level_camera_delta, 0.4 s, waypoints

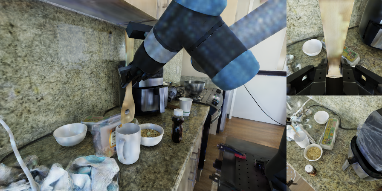R -45 69 438, -49 60 63, 79 0 61, 21. Camera 357, 0 25 97, 100 -1 0

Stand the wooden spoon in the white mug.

R503571495508500506479
